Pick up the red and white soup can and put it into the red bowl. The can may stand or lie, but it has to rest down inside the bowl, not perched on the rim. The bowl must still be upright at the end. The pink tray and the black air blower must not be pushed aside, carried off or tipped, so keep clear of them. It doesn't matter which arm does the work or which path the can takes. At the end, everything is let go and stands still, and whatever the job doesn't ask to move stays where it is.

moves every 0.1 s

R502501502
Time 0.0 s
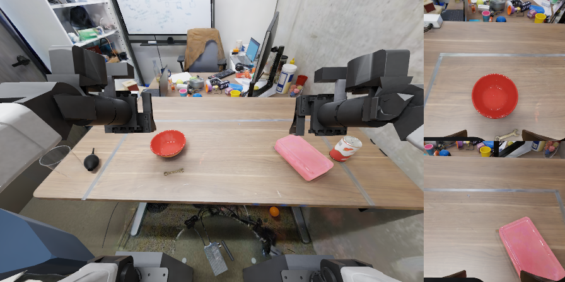C547 R568580330498564577600500502073 L447576332503562578600498498074

R509504507502503500500
R519508514504506500500
R531515522505510500500
R542526526505513500500
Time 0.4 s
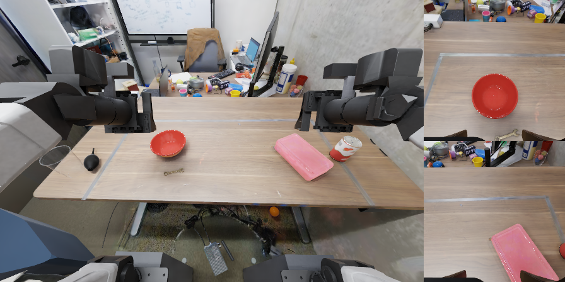C547 R575578335504558581600500495073 L447576332503562578600498498074

R551535527505514499500
R559539526506516499500
R566537523508517498500
R570533518511518497500
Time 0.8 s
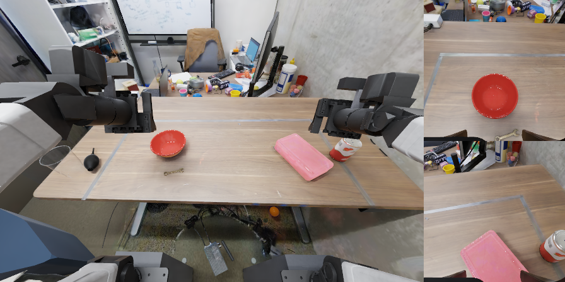C547 R595589341521553582597500475073 L447576332503562578600498498074

R570531512512518496500
R568529505511517496500
R564527499511516495500
R558524494510515495500
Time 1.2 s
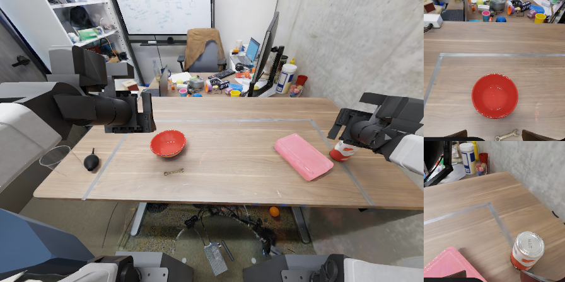C547 R617596341539543581590500457073 L447576332503562578600498498074

R548521491508512496500
R537518492506509497500
R523514494504506498500
R510514497502503499500
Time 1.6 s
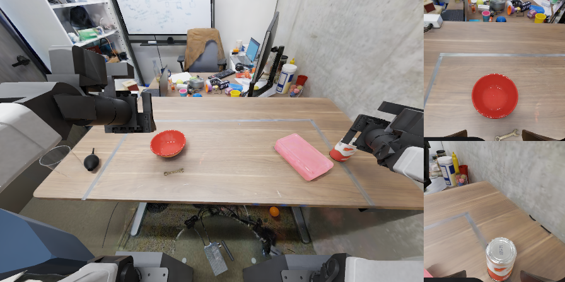C547 R630598339550535579585500447073 L447576332503562578600498498074

R501515498
R498518498
R497521497496500502500
R496522496496500503500
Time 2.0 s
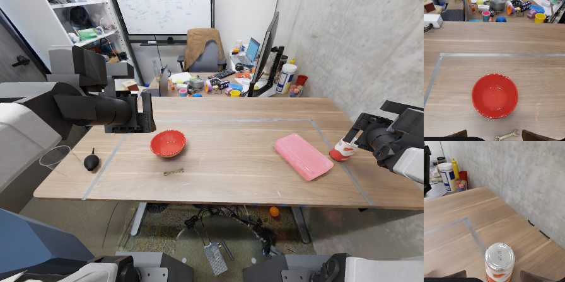C547 R631596340551531580585500447073 L447576332503562578600498498074

R496523496495500503500
R496521496496500503500
R498513498497500502500
R499505499
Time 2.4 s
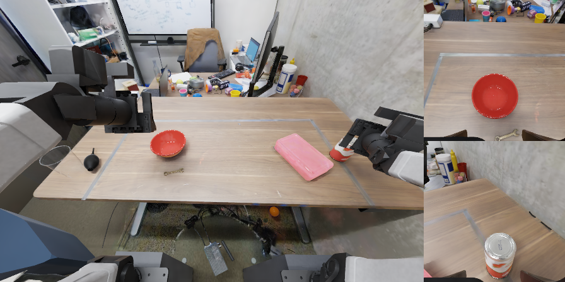C547 R630602338550536579585500447073 L447576332503562578600498498074

hold
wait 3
R512506506500504500500 L487500500500496500500
R524513511500508500500 L474500500500492500500
R524511511500507500500 L476500500500492500500
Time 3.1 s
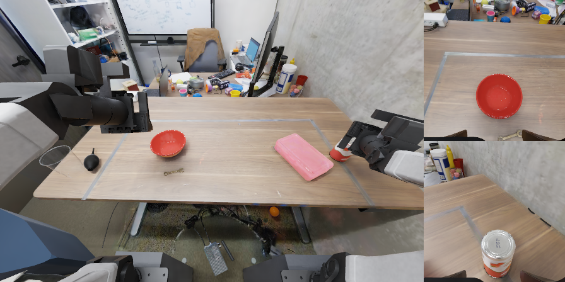C547 R632608339551540576583499444073 L443576332499562579600498503074

R524507516502506499500 L470500498500490500500
R523497521505504497500 L468500497500489500500
R524494526507503496500 L465500496500488500500
R521494522506502497500 L470500496500490500500
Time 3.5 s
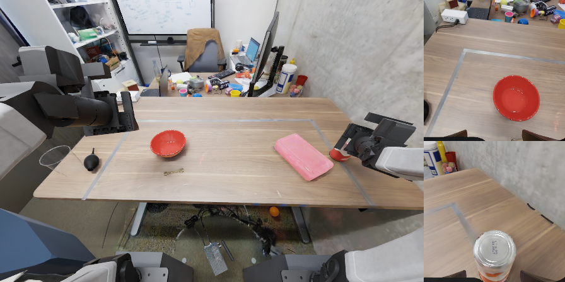C547 R636614344553541574581499442073 L432576331489562578599498515074

R518496519505501497500 L477500496500492500500
R517494518505501498500 L481500496500494500500
R516494518505501497500 L482500496500494500500
R514494515505501498500 L484500496500495500500
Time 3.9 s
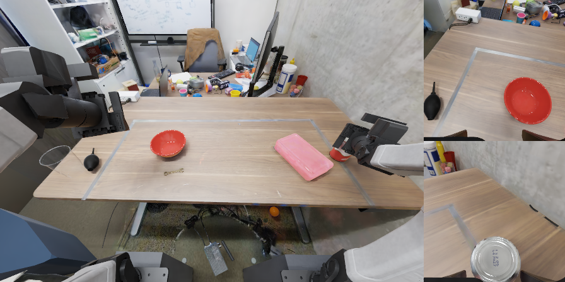C547 R639617348554540574581499442073 L426576330484562577597498522074

R513493513505501498500 L487500497500496500500
R511491510504501498500 L492500498
R511490511504501498500 L495500499
R511491511504501498500
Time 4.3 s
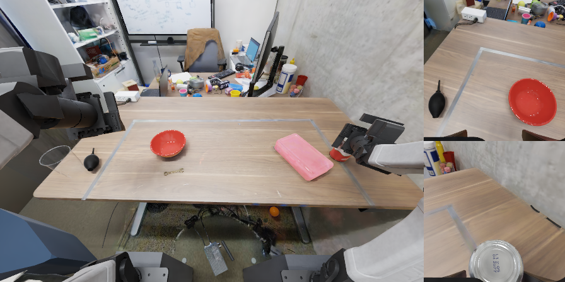C547 R640618350554540574581499442073 L423576330481562576597498525074

R512493511504501498500
R512495511504501498500
R511494509503501499500
R510491508503501498500
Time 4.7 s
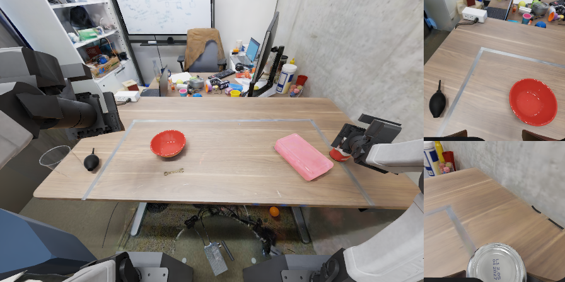C547 R641620352554540574581499442073 L423576330481562576597498526074

R509488506504501498500
R508489505504501498500
R508490504503501499500
R507490505503501499500
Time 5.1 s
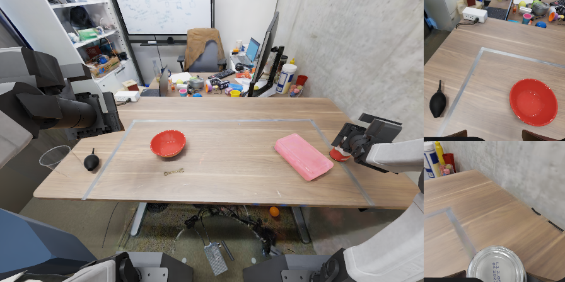C547 R642619353554538575581499442073 L423576330481562576597498526074

R506491504
R505495502
R502500500
R501502500
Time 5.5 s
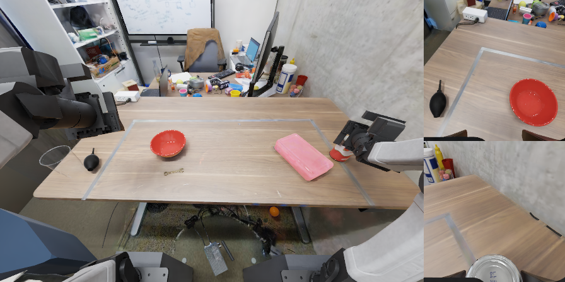C547 R644617353555536575581500441073 L423576330481562576597498526074

R500501500
hold
hold
hold
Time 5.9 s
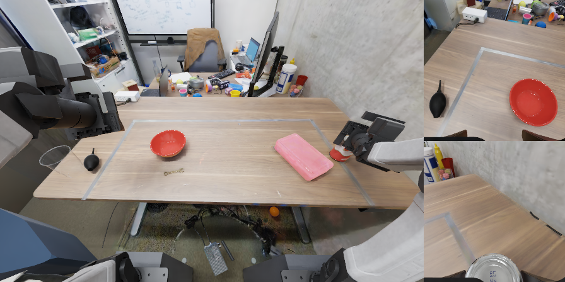C547 R644617353555536575581500441073 L423576330481562576597498526074

R499499500500500500460
R499499500500500500460
R499499500500500500460
R499500500500500500460
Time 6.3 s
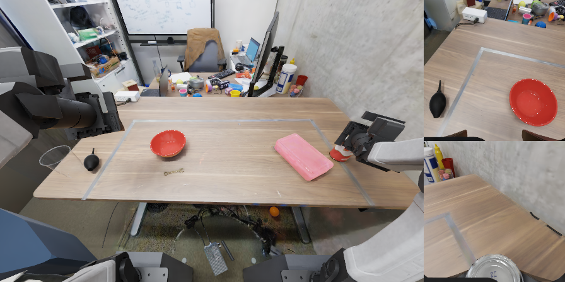C547 R644617353555536575581500441064 L423576330481562576597498526074

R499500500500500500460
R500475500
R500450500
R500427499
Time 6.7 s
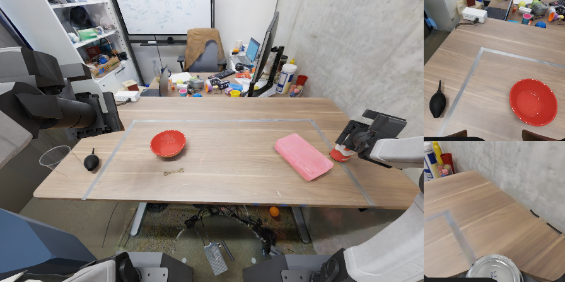C547 R643616353554542573581500441064 L423576330481562576597498526074

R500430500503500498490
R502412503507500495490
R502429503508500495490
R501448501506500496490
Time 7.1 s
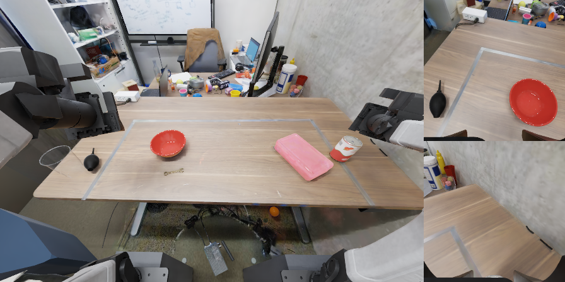C547 R645596355555536575581500441043 L423576330481562576597498526074

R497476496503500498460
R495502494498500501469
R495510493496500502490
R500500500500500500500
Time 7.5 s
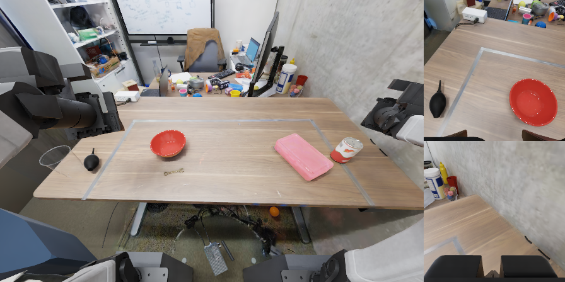C547 R645591355556534576581500441000 L423576330481562576597498526074

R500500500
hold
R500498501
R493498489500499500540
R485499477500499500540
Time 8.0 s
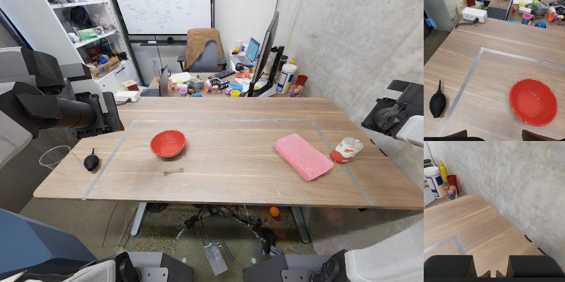C547 R644592354555535576581500441018 L423576330481562576597498526074

R478506468499498500540
R477508465500498500540
R484505474501498499528
R487509481501498499518
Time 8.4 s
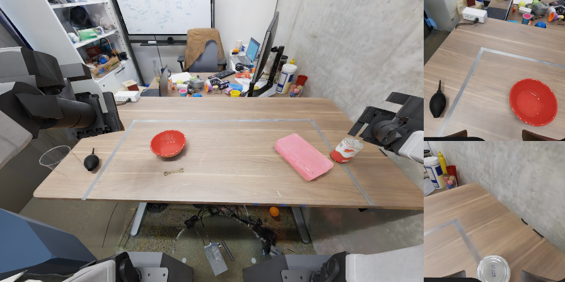C547 R637596343555538574580500441075 L423576330481562576597498526074

R490510487502497498500
R490510488502497498500
R491507490503497498500
R494501493503497497500
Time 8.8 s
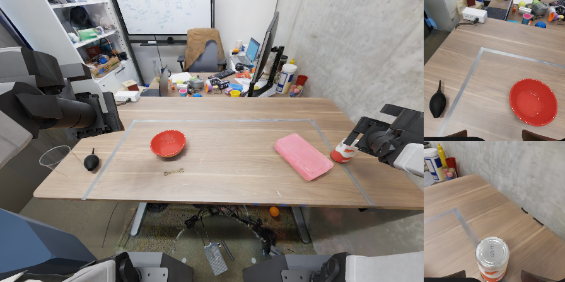C547 R634603338554541574581500441075 L423576330481562576597498526074

R495497496504497496500
R496496498504497496500
R496497498503497497500
R497498498503497497500
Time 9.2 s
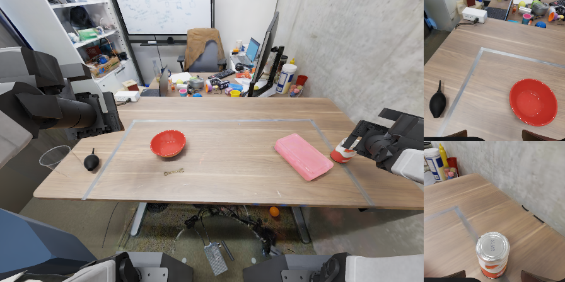C547 R633604336553540574581501442075 L423576330481562576597498526074

R497499497503497497500
R497499497503498497500
R497496499502498497500
R498493501502498497500
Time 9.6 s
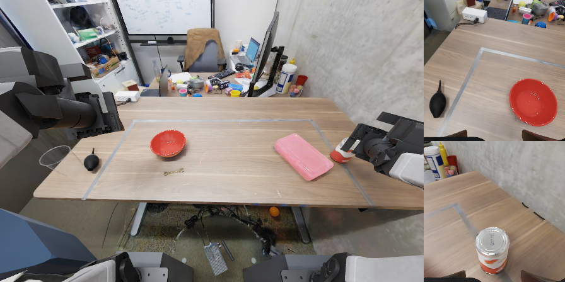C547 R633606335553541575581501442075 L423576330481562576597498526074

R499492501503498497500
R499492501503498497500
R499492501503498497500
R498492501502498497500
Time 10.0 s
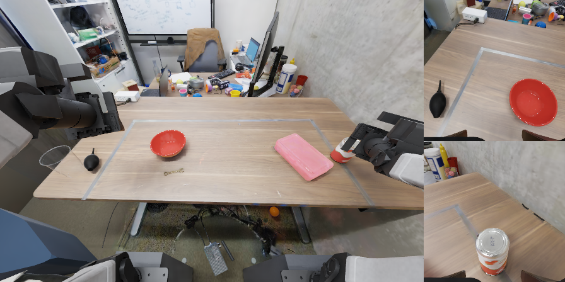C547 R633606335553539575581501442075 L423576330481562576597498526074

R499494501502498497500
R499496501501498498500
hold
hold
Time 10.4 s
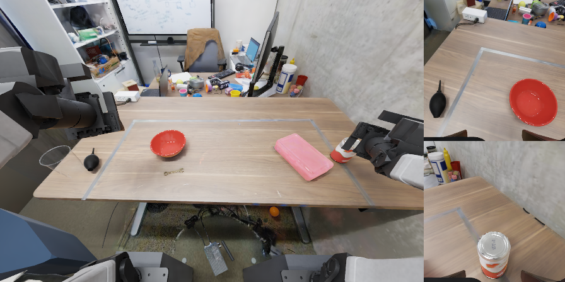C547 R632604336552537577583500443075 L423576330481562576597498526074

hold
hold
hold
R508510509
R515520518500501500500
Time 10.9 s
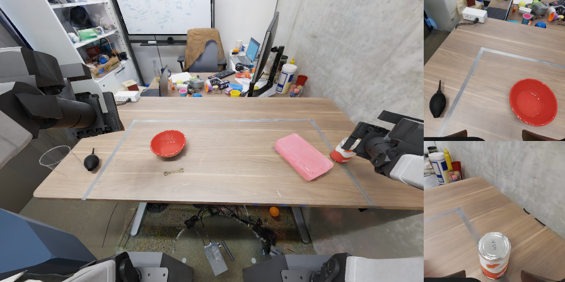C547 R633605336552536577583500444075 L423576330481562576597498526074

R521527526
R522528529
R522515529
R521502527504501497500
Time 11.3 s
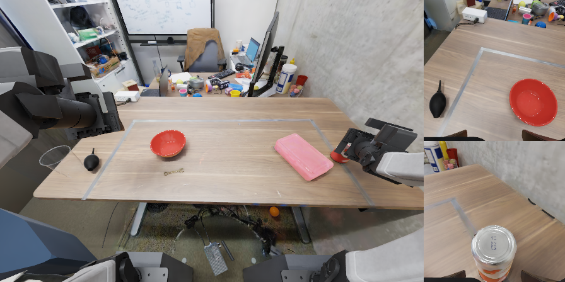C547 R637617342551541575583500444075 L423576330481562576597498526074

R519497525505501497500
R517499521504501497500
R514502517502501498500
R512505514
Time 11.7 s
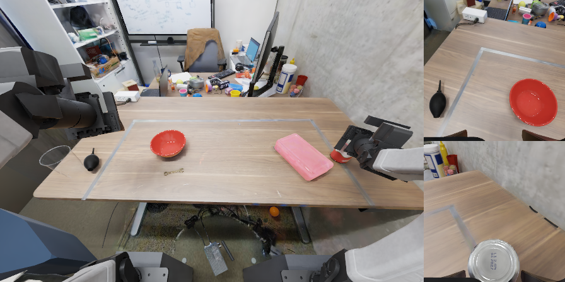C547 R640617346552538576583500444075 L423576330481562576597498526074

R511505513
R511504513
R511504513
R511504512
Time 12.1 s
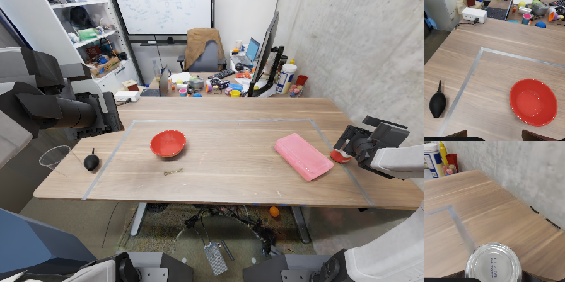C547 R641619349552538577583500444075 L423576330481562576597498526074

R509503510
R508502508
R507501507
R507501507
R507501507
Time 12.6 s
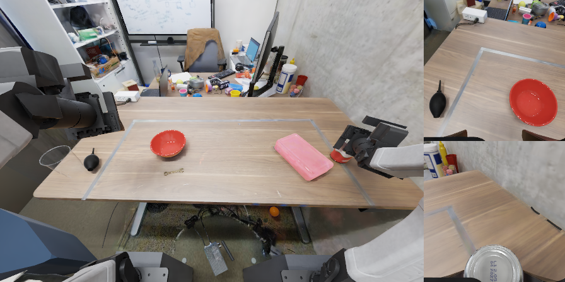C547 R642619350552538577583500444075 L423576330481562576597498526074

R507502507
R505501505
R503501502
hold
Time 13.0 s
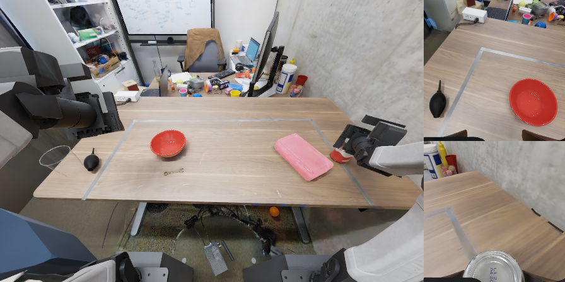C547 R643619351552537577583500444075 L423576330481562576597498526074

hold
hold
hold
hold
R500500500500501500460
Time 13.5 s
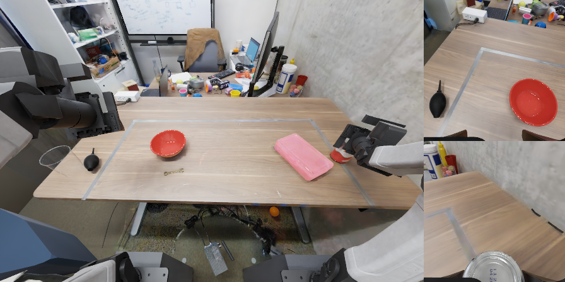C547 R643619351552537577583500444070 L423576330481562576597498526074

R500500500500501500460
R500500500500500500460
R501500499500501500460
R501500499500501500460
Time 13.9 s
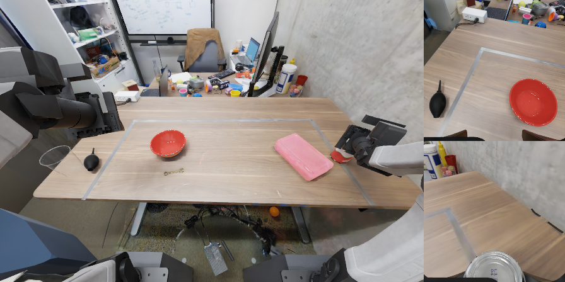C547 R643619351552537577583500444064 L423576330481562576597498526074

R500476499
R500451499
R500428499
R499406499503500499490
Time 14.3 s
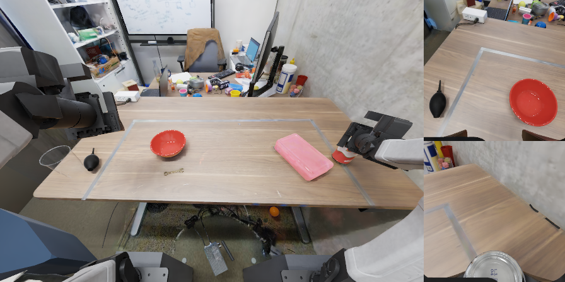C547 R643618350552544573582499443064 L423576330481562576597498526074

R501412502507499496490
R500431503509499495490
R498458501507499496490
R496479499503499499490
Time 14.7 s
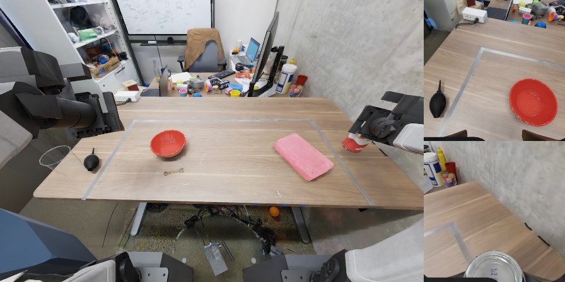C547 R644601351553541574582499442064 L423576330481562576597498526074

R497482499503499499490
R499476502505499497490
R500473504507499496490
R500473504507499496490
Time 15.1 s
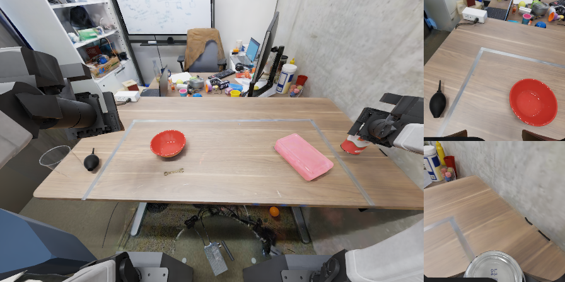C547 R643601350552543574582499442064 L423576330481562576597498526074

R501475504507499496490
R501481504505499497490
R502489504504499498490
R501496504
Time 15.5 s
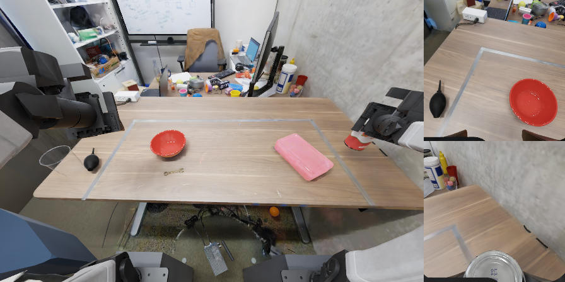C547 R644596351553538575582499443064 L423576330481562576597498526074

R501499503
R500500502
hold
R501502501
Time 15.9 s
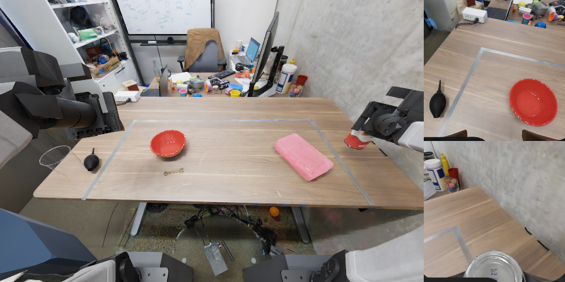C547 R643595351553537576582500443064 L423576330481562576597498526074

R501502500
R501502500
R501503500
R500503500
R500502500
R500503500
R500502500
R500502500
R500502500
R497502504
R487501515499496500490
R472500530499492500490
R451500548499486500490
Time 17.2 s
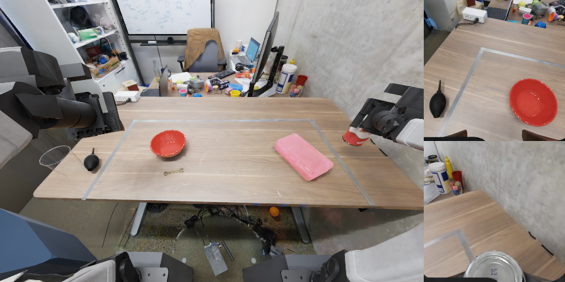C547 R640593356550535579584500446064 L423576330481562576597498526074

R427503562498480501490
R406507569496476502490
R388510569495473502490
R369512565494471502490
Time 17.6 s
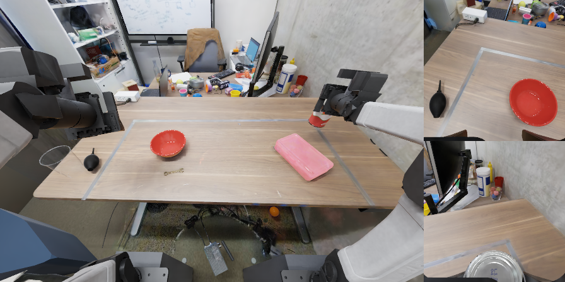C547 R615590377531532589595500467064 L423576330481562576597498526074

R407516539493480501490
R396517532493479501490
R380519525492477500490
R352518523493473499490
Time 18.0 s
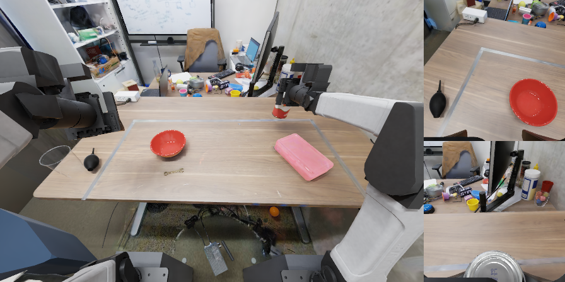C547 R572589394502533595600500498064 L423576330481562576597498526074

R383518512493478499490
R366519498493475499490
R361520485493474498490
R352520476494474497490
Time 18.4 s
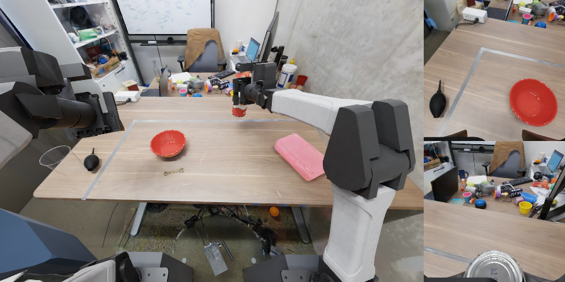C547 R524589396472532590596501529064 L423576330481562576597498526074

R393521477494481497490
R386523462493479496490
R388524452493479496490
R390522448495480495490
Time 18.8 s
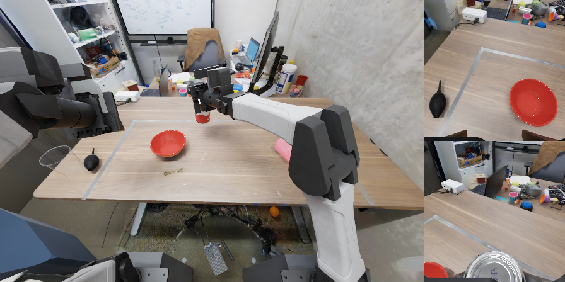C547 R482591384449533580585501553064 L423576330481562576597498526074

R394523440495480495490
R406524437495481495490
R431523447495486495490
R464522468496492495490
